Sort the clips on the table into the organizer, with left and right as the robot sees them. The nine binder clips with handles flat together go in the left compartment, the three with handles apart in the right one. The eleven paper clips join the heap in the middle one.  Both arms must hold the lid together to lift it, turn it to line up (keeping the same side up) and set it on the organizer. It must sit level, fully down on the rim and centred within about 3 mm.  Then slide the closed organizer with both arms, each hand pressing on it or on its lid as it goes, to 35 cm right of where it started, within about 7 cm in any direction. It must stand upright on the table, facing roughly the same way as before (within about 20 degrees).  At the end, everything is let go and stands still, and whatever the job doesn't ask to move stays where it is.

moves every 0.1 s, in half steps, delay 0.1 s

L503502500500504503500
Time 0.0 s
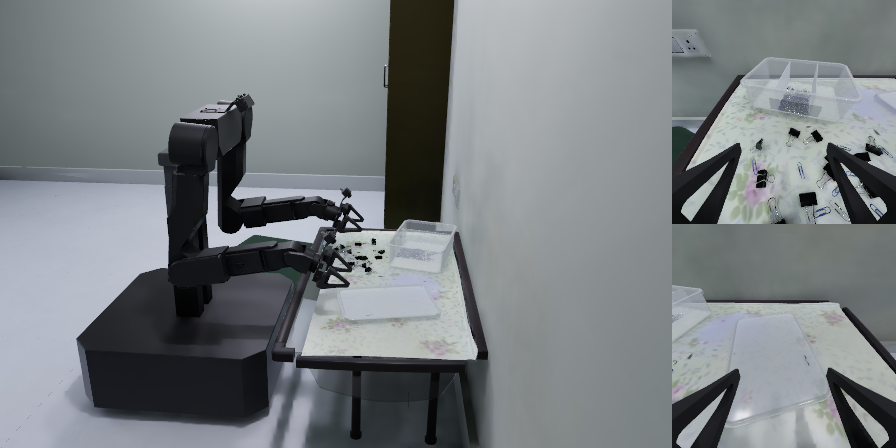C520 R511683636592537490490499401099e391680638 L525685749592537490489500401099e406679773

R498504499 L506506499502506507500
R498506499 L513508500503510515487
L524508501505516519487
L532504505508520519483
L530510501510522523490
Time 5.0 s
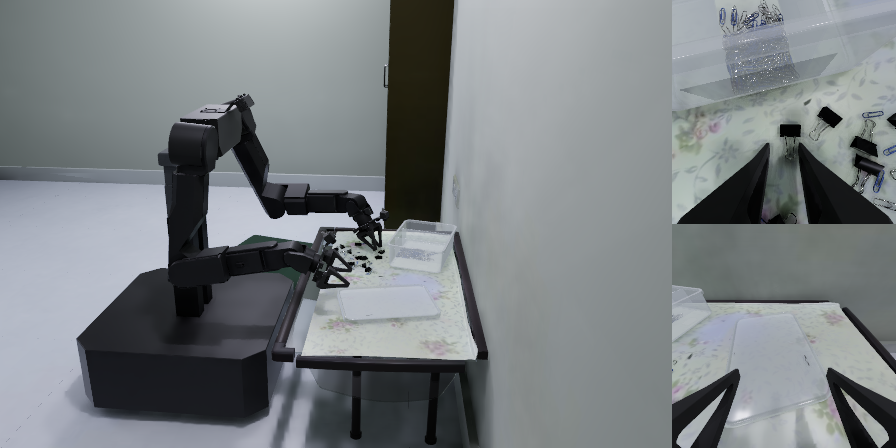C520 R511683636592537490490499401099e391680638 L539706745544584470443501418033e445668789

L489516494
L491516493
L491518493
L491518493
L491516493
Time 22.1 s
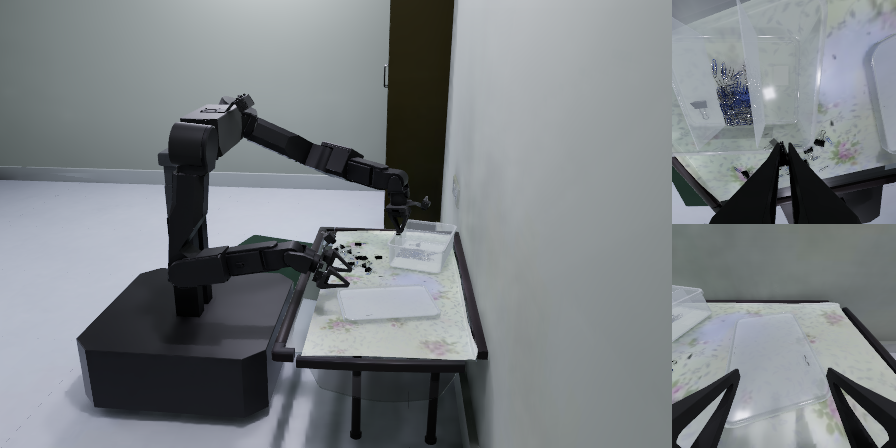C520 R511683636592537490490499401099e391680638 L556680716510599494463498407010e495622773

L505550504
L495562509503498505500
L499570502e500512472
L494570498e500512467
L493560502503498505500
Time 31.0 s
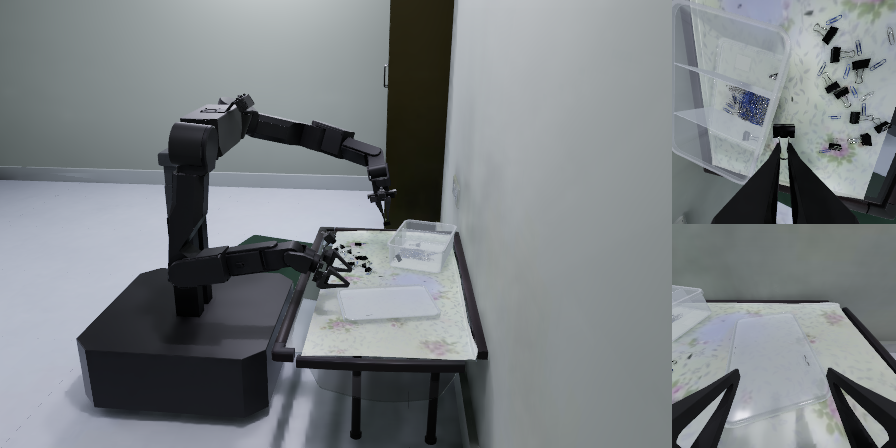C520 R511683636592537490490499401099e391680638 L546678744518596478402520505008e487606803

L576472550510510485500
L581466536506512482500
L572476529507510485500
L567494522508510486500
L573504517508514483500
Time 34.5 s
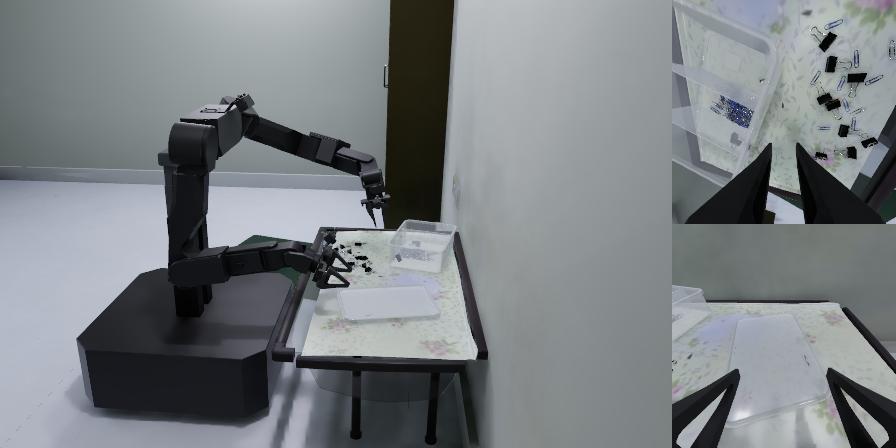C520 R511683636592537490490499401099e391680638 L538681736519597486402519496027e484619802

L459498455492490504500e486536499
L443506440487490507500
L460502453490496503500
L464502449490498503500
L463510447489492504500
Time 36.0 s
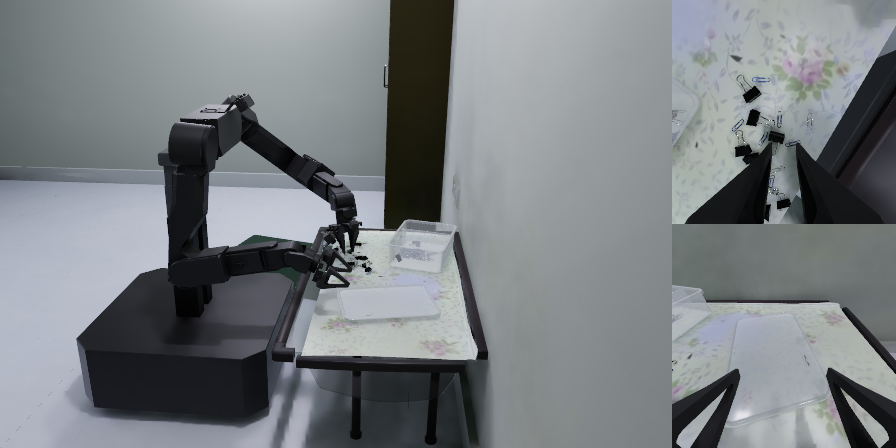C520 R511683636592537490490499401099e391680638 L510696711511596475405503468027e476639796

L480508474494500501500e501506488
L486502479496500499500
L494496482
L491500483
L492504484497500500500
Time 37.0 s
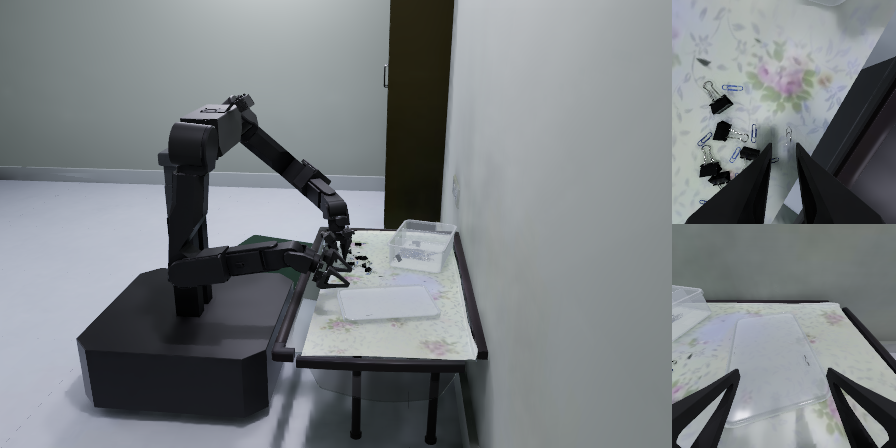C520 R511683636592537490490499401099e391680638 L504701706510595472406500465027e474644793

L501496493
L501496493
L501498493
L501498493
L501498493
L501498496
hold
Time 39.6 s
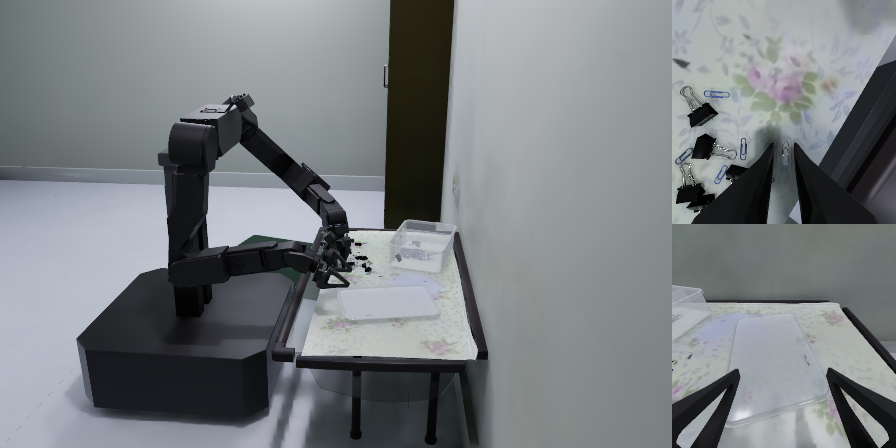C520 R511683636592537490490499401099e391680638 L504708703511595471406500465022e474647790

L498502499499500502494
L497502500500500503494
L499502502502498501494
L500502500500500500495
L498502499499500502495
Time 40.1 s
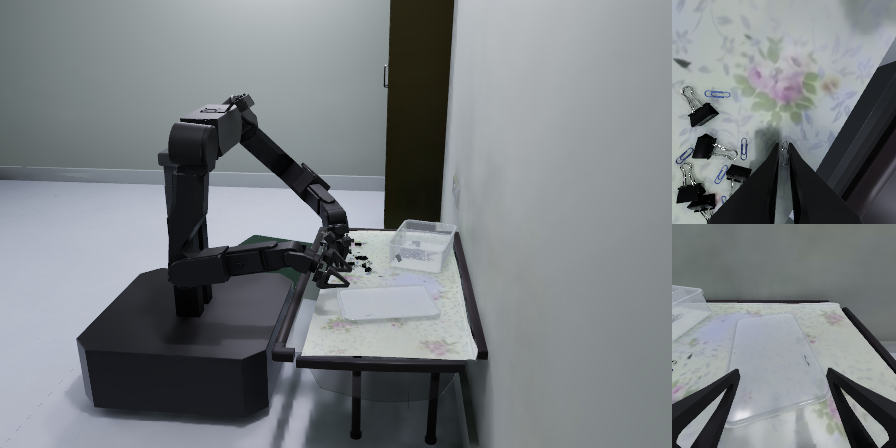C520 R511683636592537490490499401099e391680638 L504708703511595471406500465010e474647790

L497502500500500500495
L499502502500500500495
L497502500500500503495
L497502500500500500495
L500502500500500500507
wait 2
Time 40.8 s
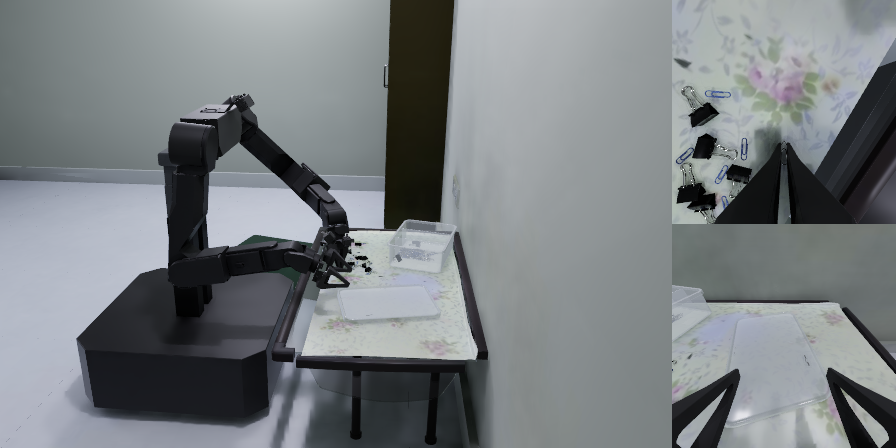C520 R511683636592537490490499401099e391680638 L504708703511595471406500465006e474647790

hold
L500490503
L505478504500498500500
L526450515502488501500
L549424528503478500500
L581402536502470494500
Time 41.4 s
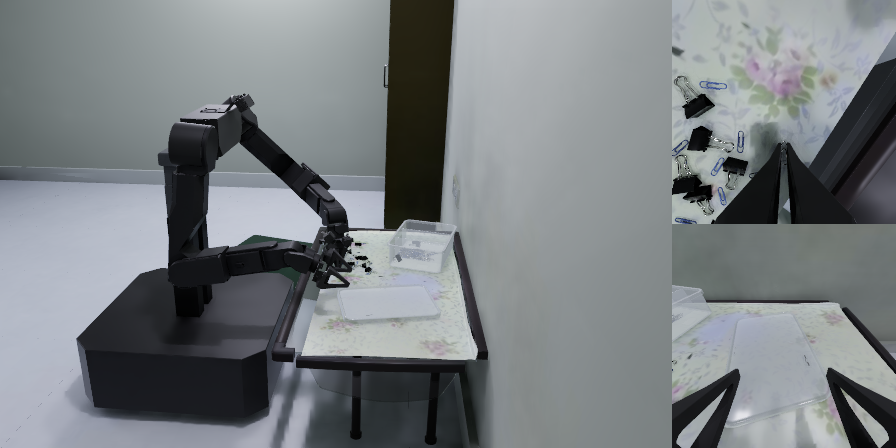C520 R511683636592537490490499401099e391680638 L503706705508596475408497460006e474646790

L603390551505466494500
L609392558505462494500
L607396559504462495500
L592420555504468498500e538428520
L590442553504470495500e538426517
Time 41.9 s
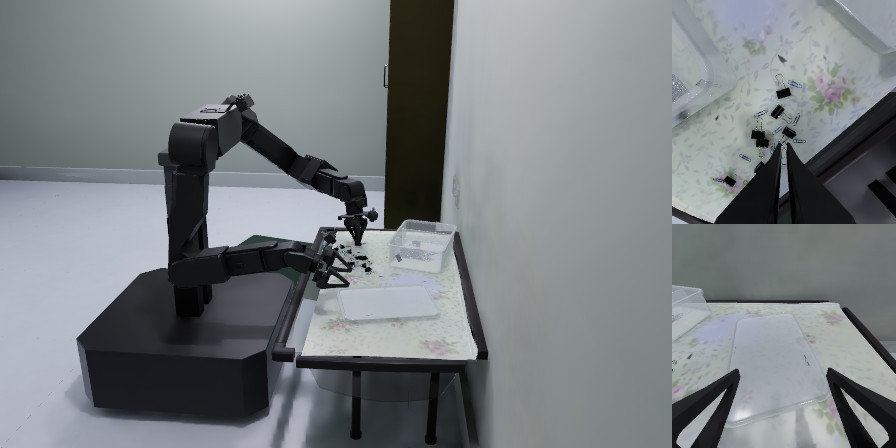C520 R511683636592537490490499401099e391680638 L521686714511598482423497436006e479638793

L586456563508474496500
L551474542506484499500
L555480541504482498500
L571476546501478498500e523446506
L586474553503474500500e530436501
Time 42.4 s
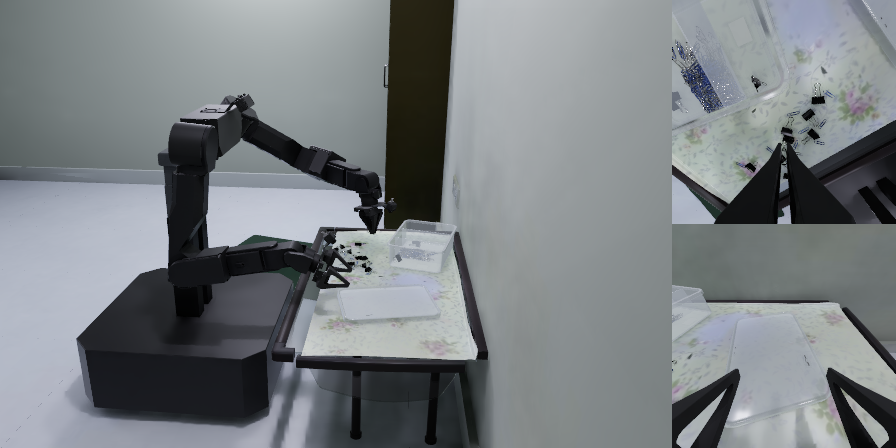C520 R511683636592537490490499401099e391680638 L533682722511599487435497424006e484629794

L573470553509482495500
L565480546504480498500
L566486542503478500500
L581480546503474500500e528454481
L588474524500476500500e537450460
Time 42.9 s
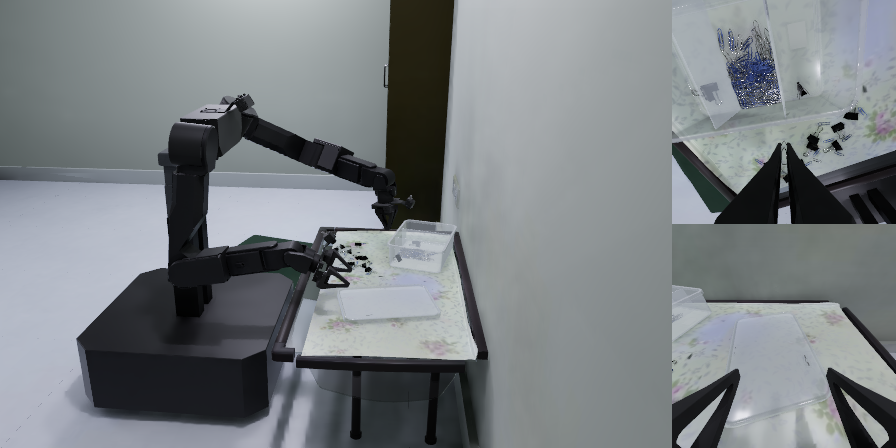C520 R511683636592537490490499401099e391680638 L547683733509599493450498413006e489622792

L595474522507478498500
L567484512503484500500
L548508510501488498500
L544526512500488497500
L533544506501492498500
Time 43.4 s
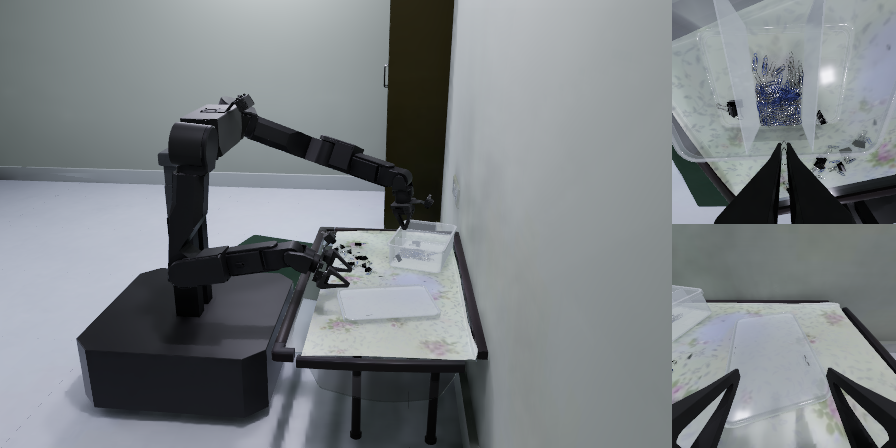C520 R511683636592537490490499401099e391680638 L562684736509599496462499408006e495617781

L520554501
L512552504
L504550508
L505526509
L506508505
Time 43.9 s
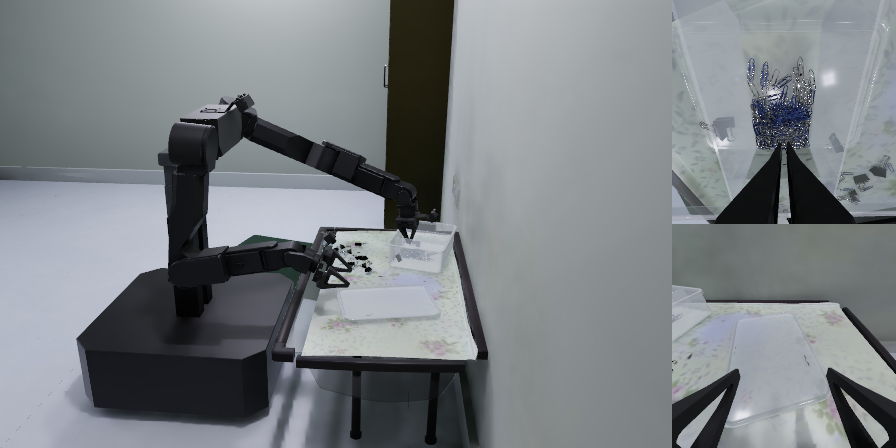C520 R511683636592537490490499401099e391680638 L565697736509599496463499407006e496620772

L507498501498498499514
L507498498498498499506
L505488497
L502476497
L501450498498506496500
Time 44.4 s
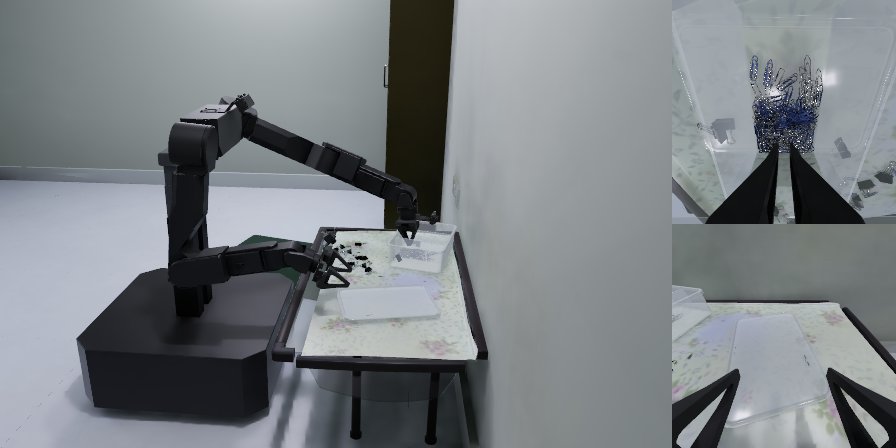C520 R511683636592537490490499401099e391680638 L566698736509600496465500406012e496621772

L501424498496510492500
L497408513494514485500
L492398514492520481500
L471416498489526479519
L455434482487528477519
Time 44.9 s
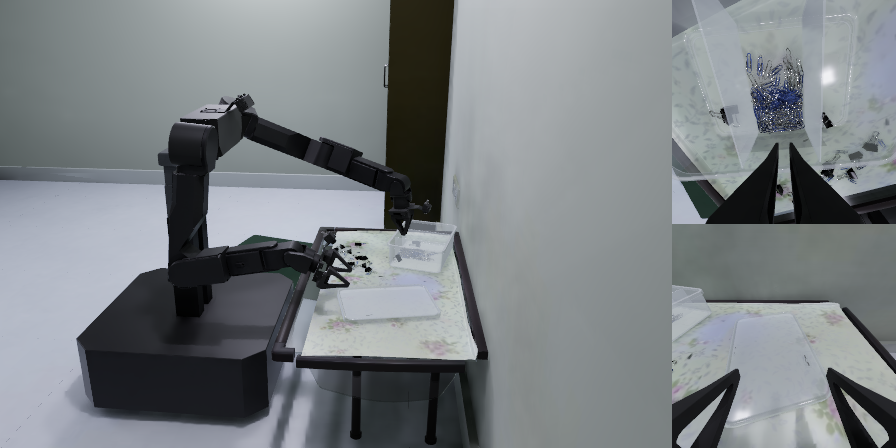C520 R511683636592537490490499401099e391680638 L560687736513599492454499411016e493619784

L460458486491520485510
L450490483490520490500
L446498478488524486500
L449496488491520488500
L456506485491520488500
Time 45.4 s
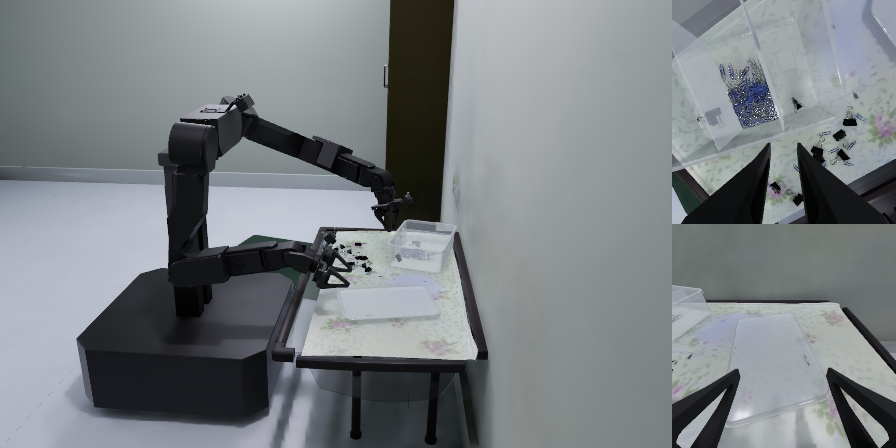C520 R511683636592537490490499401099e391680638 L548683731522596480437499423030e486621797

L459514475487524484500
L461518485490518490500
L459530493493518492500
L466528488491520488500
L465530493492518491500
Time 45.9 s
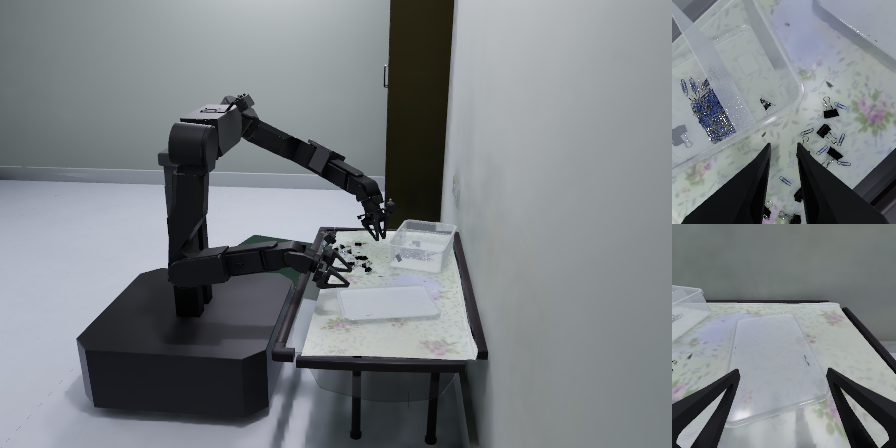C520 R511683636592537490490499401099e391680638 L538689723527590466423499436030e482626801

L468530495494514495500
L480522502497510495500
L486514504497508495500
L489512507497506495500
L493510509498504496500
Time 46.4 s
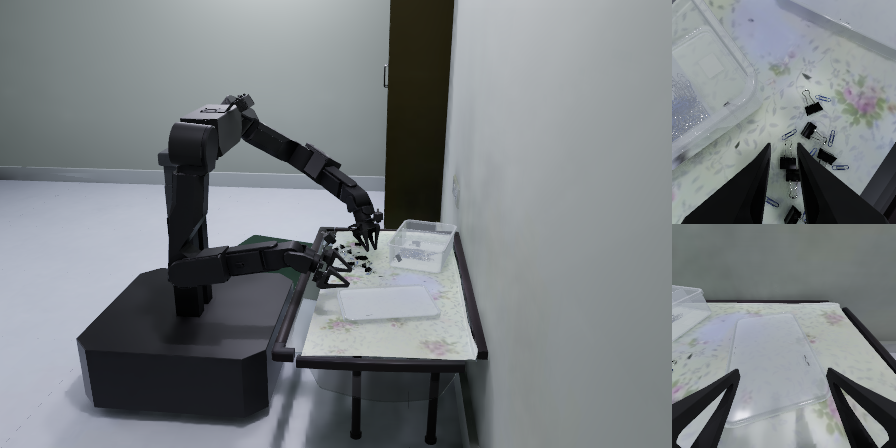C520 R511683636592537490490499401099e391680638 L531697718526586457415499447030e479629801

L496508512500502497500
L501506511
L501506511500502497500
L500508510
L501510511500500497500
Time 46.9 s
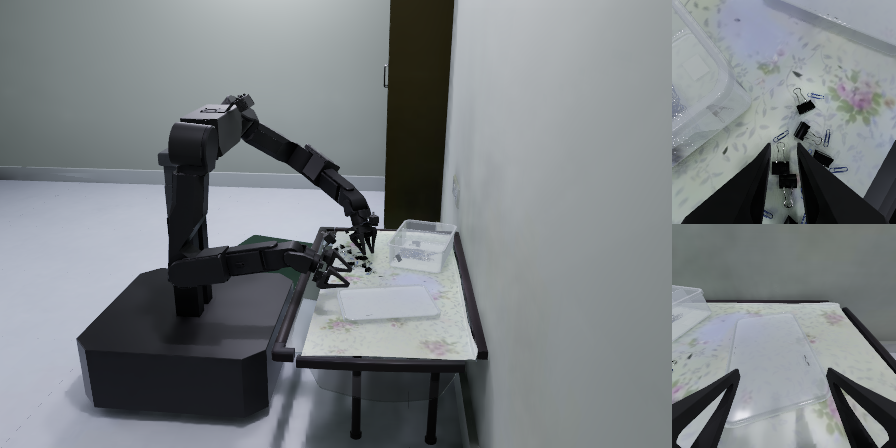C520 R511683636592537490490499401099e391680638 L528700717525585454413499450030e478631802

L503506510
L504500511
L507496511
L507494511
L508494509
L508494509
L507494511
L507494511
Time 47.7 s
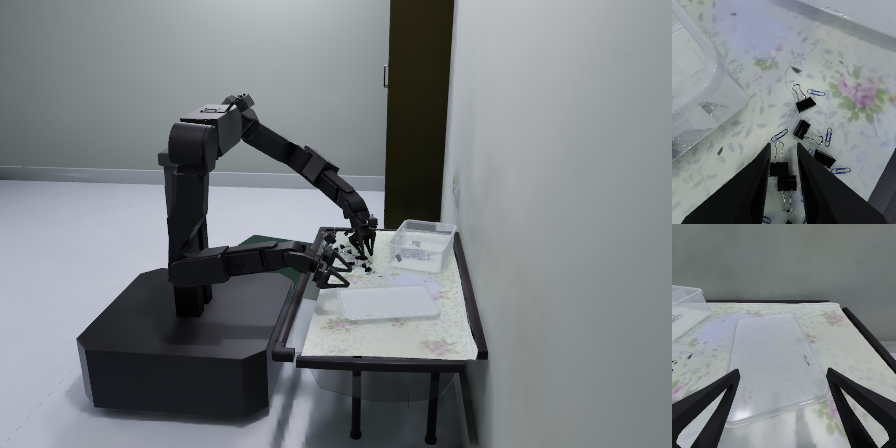C520 R511683636592537490490499401099e391680638 L528701718525585453413499451030e478632802

L505494507
L504494501
L504494498
L504496498
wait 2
L501508498
L503516500
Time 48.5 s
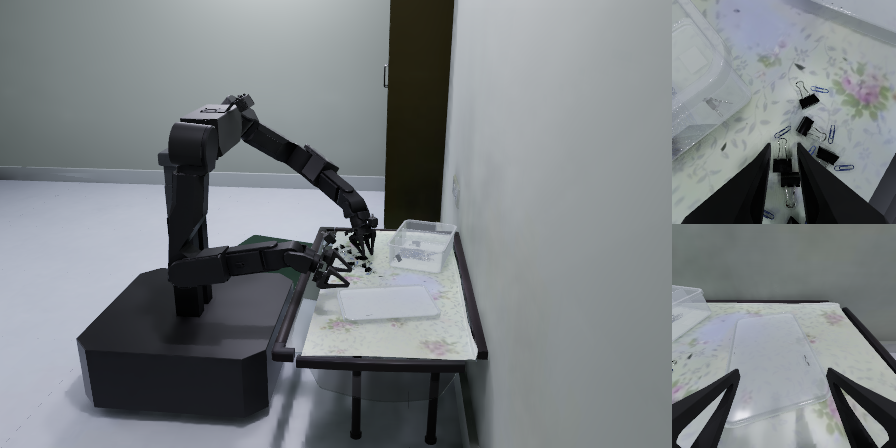C520 R511683636592537490490499401099e391680638 L528701719526585453413499450030e477631802

L501522498
L500522500
L494524495
L489522491
L486518489
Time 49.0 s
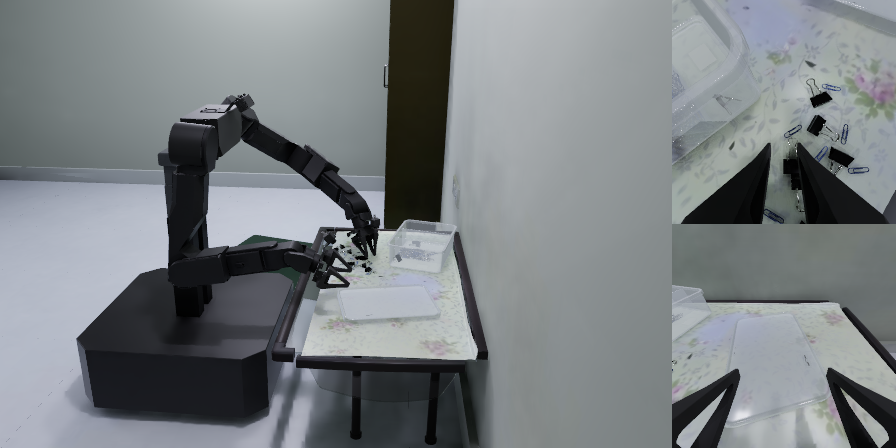C520 R511683636592537490490499401099e391680638 L531703721528584454414501449030e477631802

L486514486
L487514487
L487514487
L487520487
L490522490
L495516496
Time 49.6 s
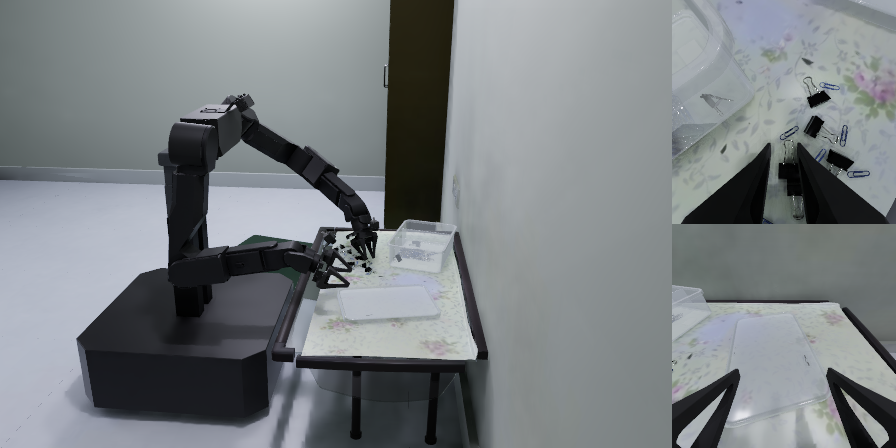C520 R511683636592537490490499401099e391680638 L530705720527584454414500450030e477632801

L497508500502500501495
L497504498502502501495
L497504498500502500493
L500502497500500500493
L500500497499500502493
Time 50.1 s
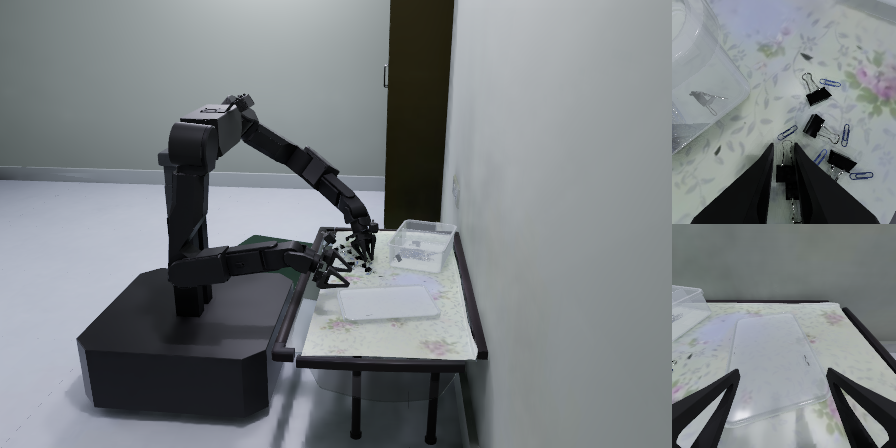C520 R511683636592537490490499401099e391680638 L529707720527585454413500450021e478633801

L498500496499500502493
L501500498500500500493
L500500497500500500495
L500500500500500500495
L498500499500500500495
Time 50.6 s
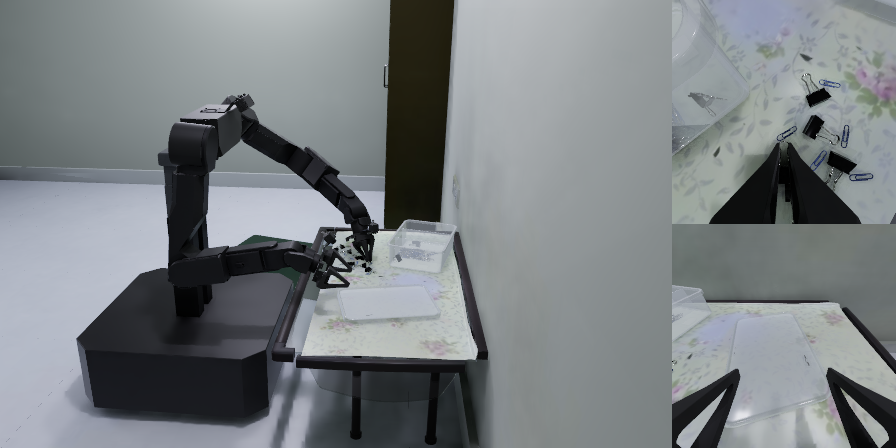C520 R511683636592537490490499401099e391680638 L529707719526585454413500450009e478633800

L500500500500500500495
L498500499500500500495
L499500502500500500495
L498500499500500500506
hold
hold
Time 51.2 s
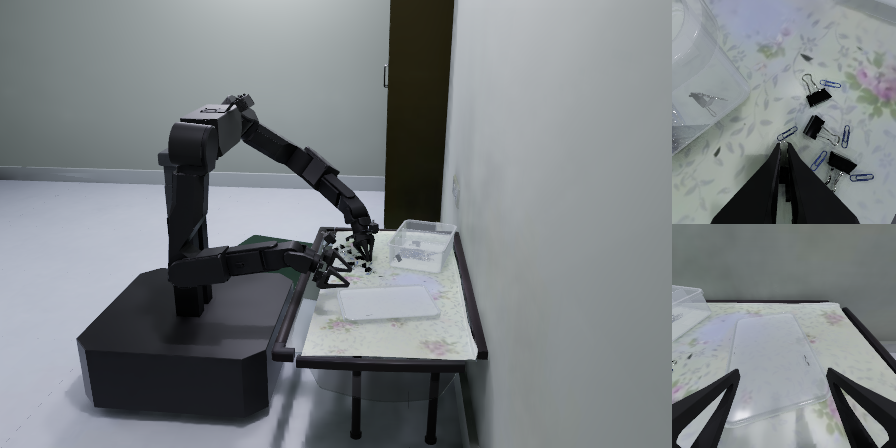C520 R511683636592537490490499401099e391680638 L529707720527585454413500450009e478633800

hold
L500490500
L500478500
L502460501
L507444501
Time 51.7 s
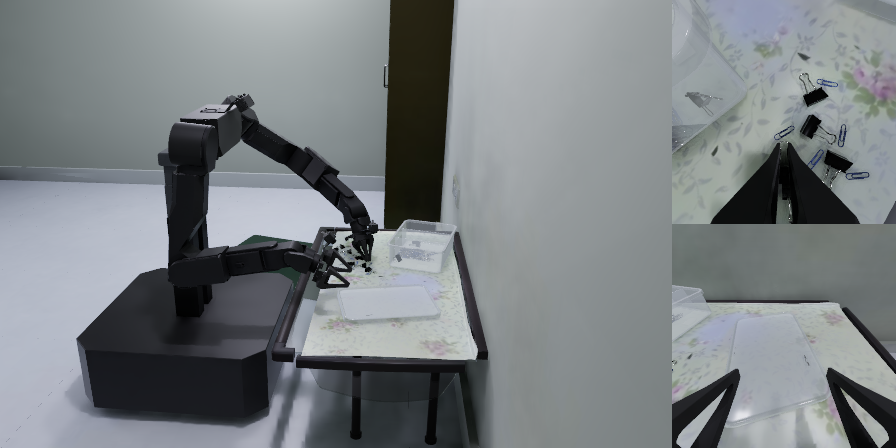C520 R511683636592537490490499401099e391680638 L528706719525586455413499451009e478633800

L513454506
L526464513498498493500
L524474514
L522478515
L522478515
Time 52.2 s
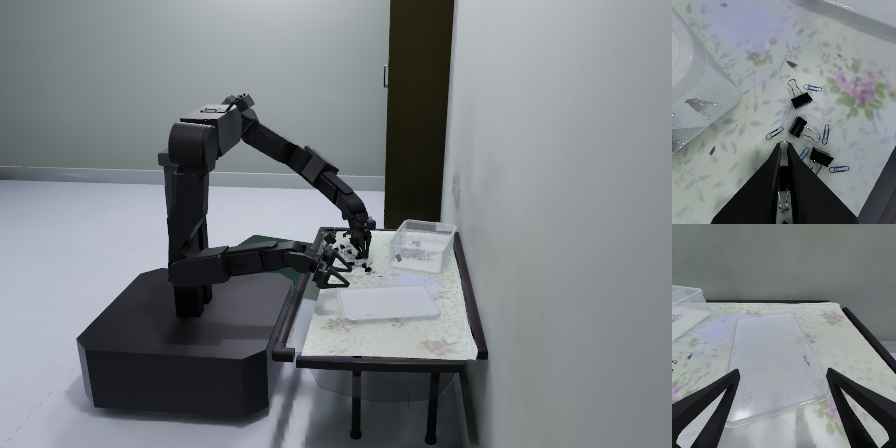C520 R511683636592537490490499401099e391680638 L526703717524586454412499452008e478632801

L523478513
L518482509
L508490503
hold
hold
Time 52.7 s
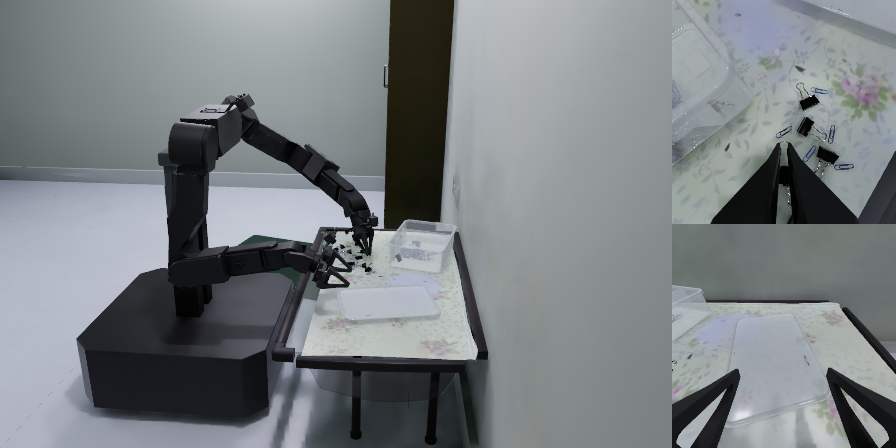C520 R511683636592537490490499401099e391680638 L529700719526585454413500451008e478630802

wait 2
L505488507500496500500
L510476510502494501500
L529450528502486501500
L545426540503478500500
L559412557504470498500
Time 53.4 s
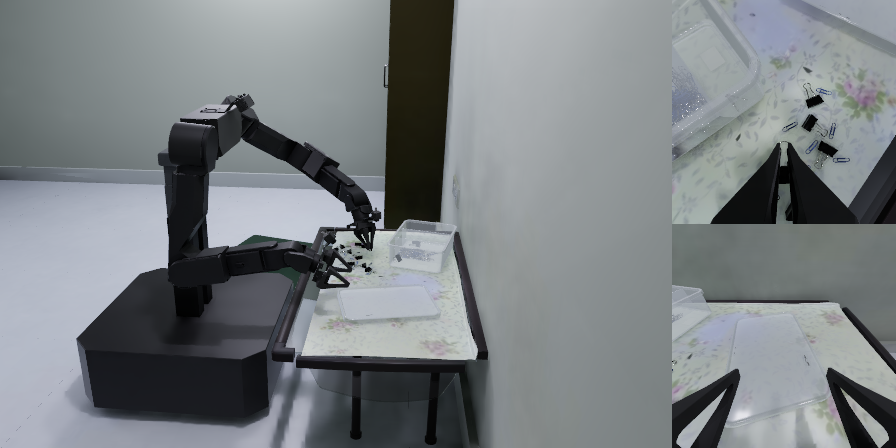C520 R511683636592537490490499401099e391680638 L531695723527586458417498444008e477628805

L561408558504468501500
L553430552504474501500
L549448544501478498500e498488509
L542466546503478502500e498494506
L528486532502484501500
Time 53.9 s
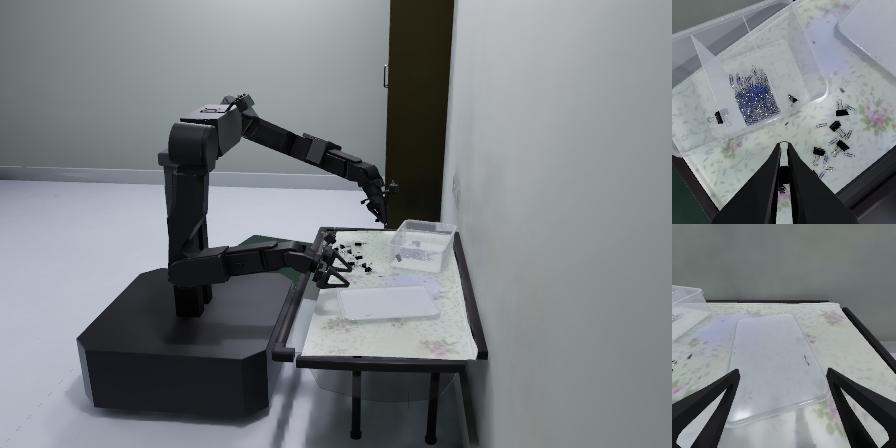C520 R511683636592537490490499401099e391680638 L545676736535588468433500425008e477620810

L533498536502486501500
L544498550502482504500
L559494564505476504500
L544494545504482501500
L544500535502482501500
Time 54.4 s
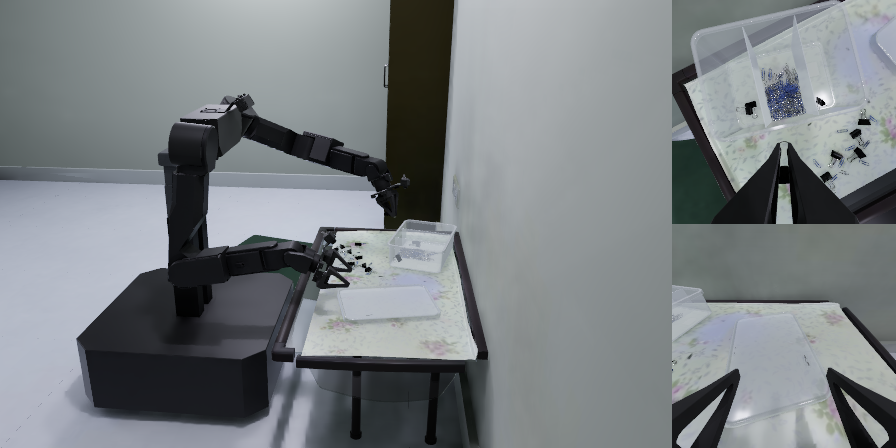C520 R511683636592537490490499401099e391680638 L554674748537590476445500416008e478619810

L551506535502480504500
L562502541502478504500
L568508518500482503500
L571520507499482504500
L544520499499488504500
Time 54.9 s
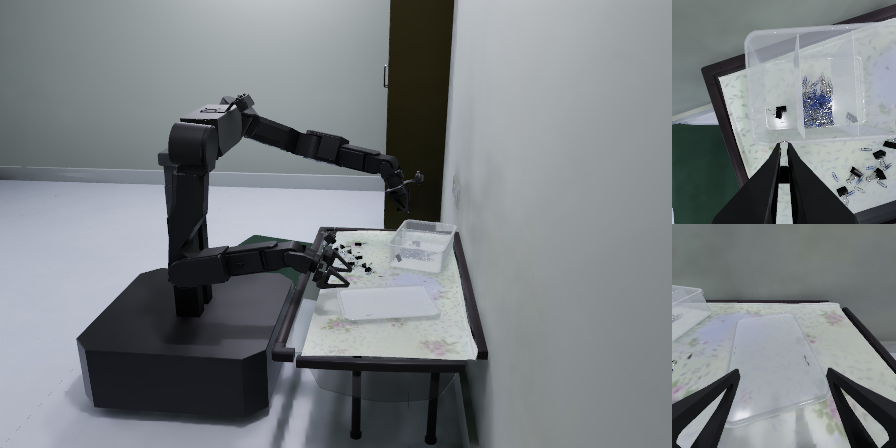C520 R511683636592537490490499401099e391680638 L567675758538591484460501408008e482617806

L532538492500494503500
L533556488
L523550487
L518552484e518524451
L523562487e520524442
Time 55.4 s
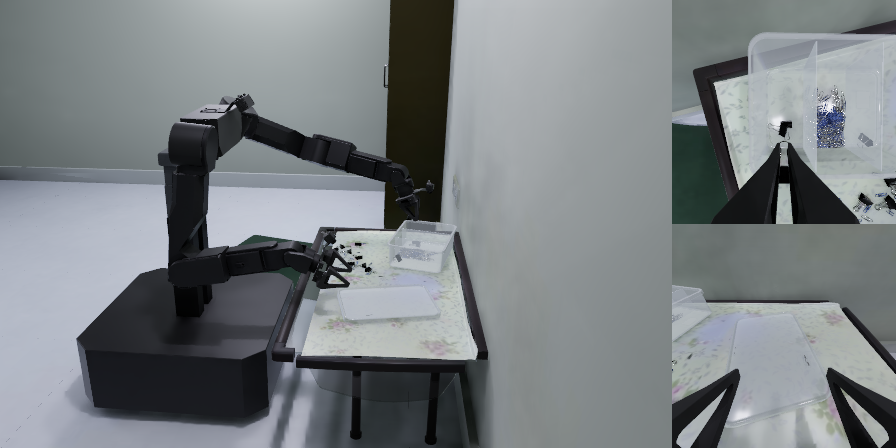C520 R511683636592537490490499401099e391680638 L575683757538591484463499407009e488619795

L519572482499494504500
L511570486502496507500
L506550492
L503536500505498504500
L502518497504500501514
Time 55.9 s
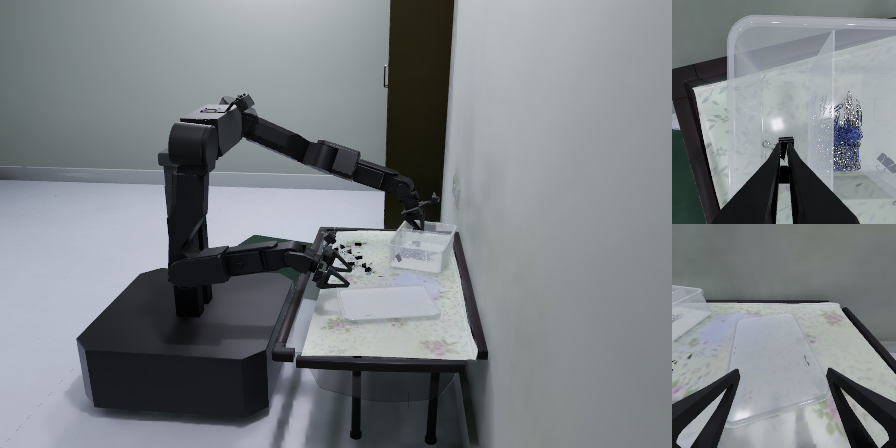C520 R511683636592537490490499401099e391680638 L579694755538591483465498406009e492622785

L501514493504502501508
L497500488
L494492488
L485466490503502500500
L475448503502498501500
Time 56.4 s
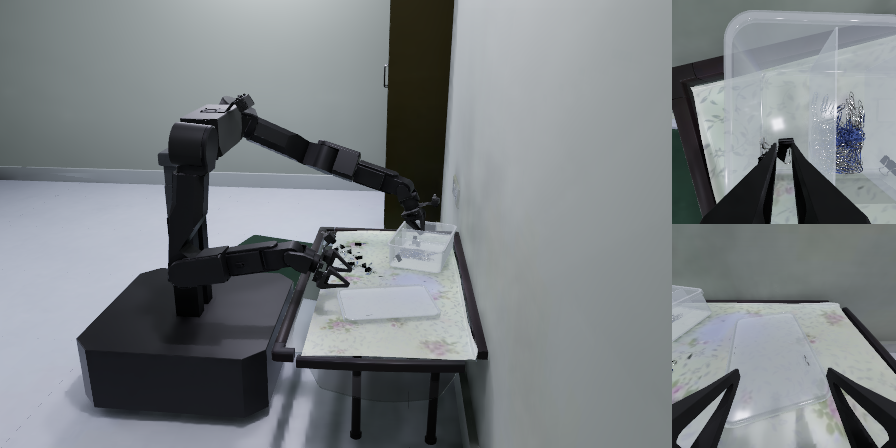C520 R511683636592537490490499401099e391680638 L579694754538591485466499406017e491622785

L459440511502494501500
L446444501499492502500
L428470471499496502512
L419494467499496504512
L425506466499498504506
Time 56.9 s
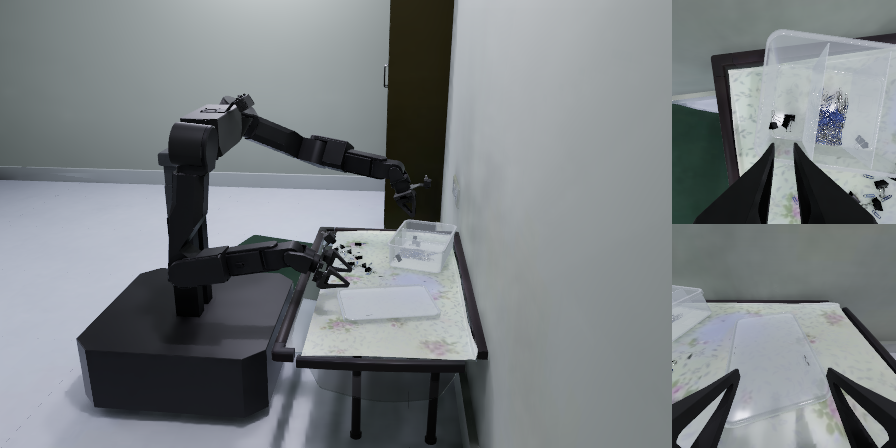C520 R511683636592537490490499401099e391680638 L569679758538592491477500403024e484621800

L428514471500496503500e467540520
L425516472500492503500e468544515
L419526464498492506500
L423532465501494506500
L428538466499492504500
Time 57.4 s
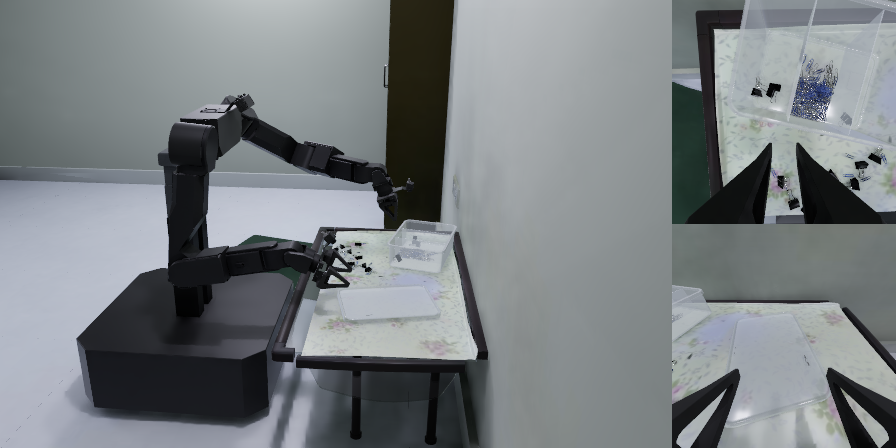C520 R511683636592537490490499401099e391680638 L553680752536593495488499401027e478628804

L426546467501492506500
L423554465502492507500
L425554459501494506500
L426554455499496507500
L444544458499500507500
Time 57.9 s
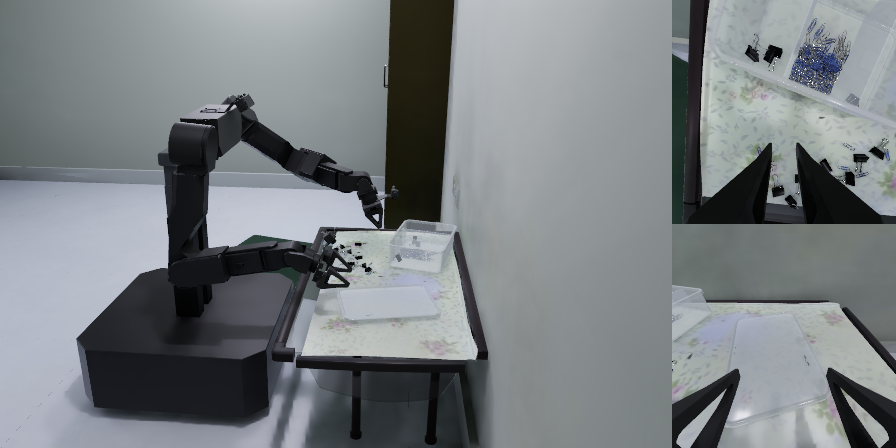C520 R511683636592537490490499401099e391680638 L539687750535594501502500400027e473635804

L454538461498502506500
L460536473500498503500
L455542470501498506500
L458540467499500507500
L465532470
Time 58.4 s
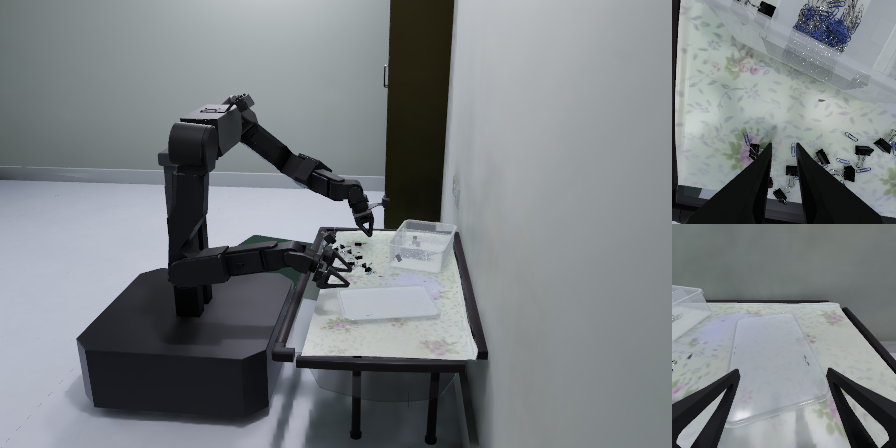C520 R511683636592537490490499401099e391680638 L531693746532595502507500400027e471640802

L469528475500502503500
L473524479
L476524476
L476526479498502503500
L473530479
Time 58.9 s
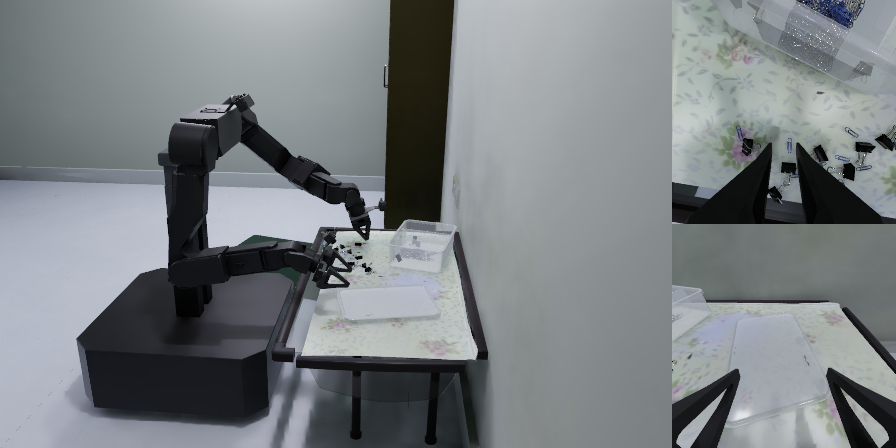C520 R511683636592537490490499401099e391680638 L528696744532595502508500400027e471642800

L472532478499500504500
L479522478
L485518480
L486516486
L486516486
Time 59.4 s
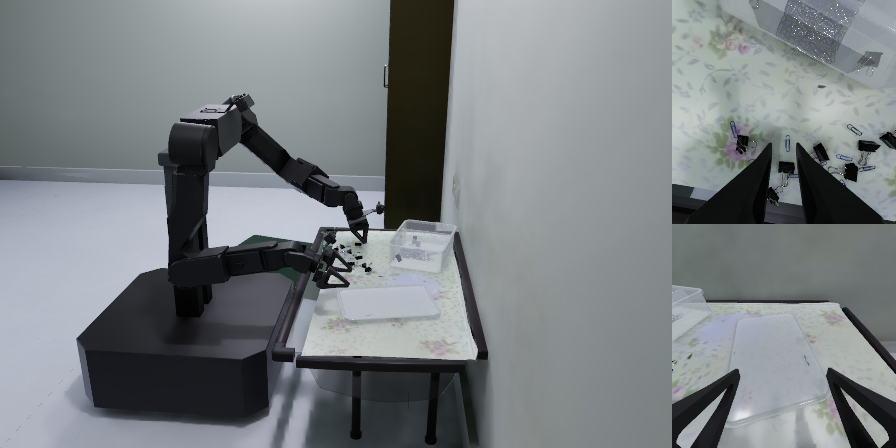C520 R511683636592537490490499401099e391680638 L526698743532595503509500400027e470644800

L484516485
L486516486
L489512489
L495506493
L497504498
L497504498
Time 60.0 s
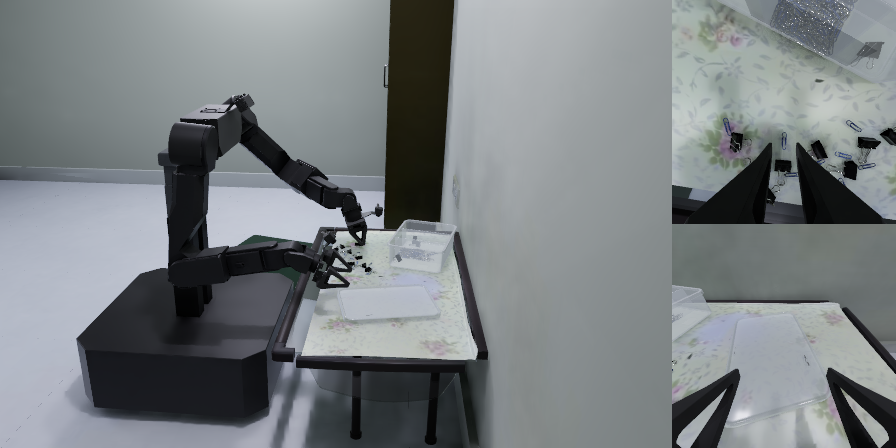C520 R511683636592537490490499401099e391680638 L525699742531595502508499400027e469645799

L498502499
hold
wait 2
L500514500
L500526500
L496532502
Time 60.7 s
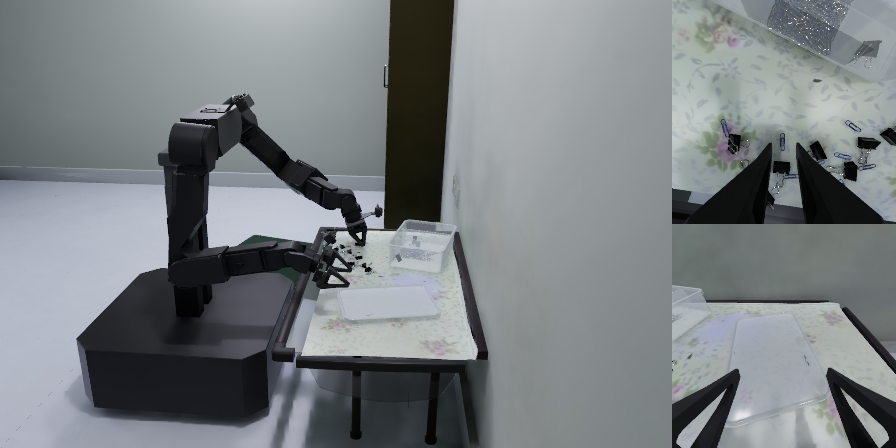C520 R511683636592537490490499401099e391680638 L524701741532595502507500400027e469646798

L498524506
L505514507
L506512505499498502500
L505510504
L503506505
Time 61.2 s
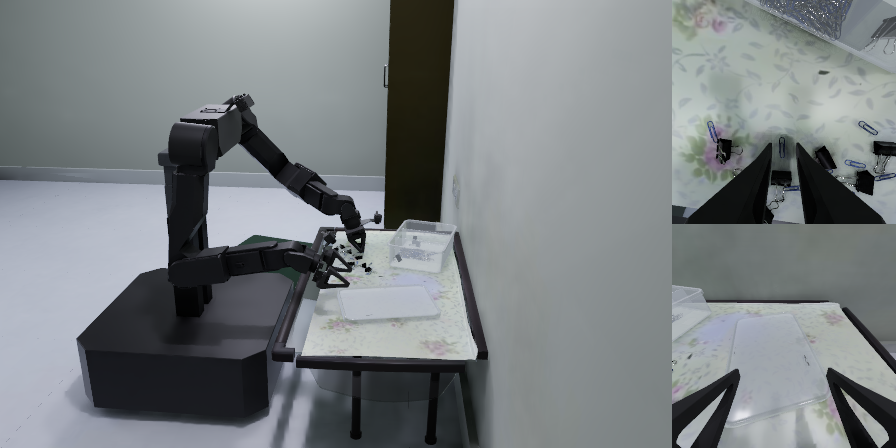C520 R511683636592537490490499401099e391680638 L524706741531595502506501400027e467648797

L502500504
hold
hold
L503504502
L502512501
L500514503
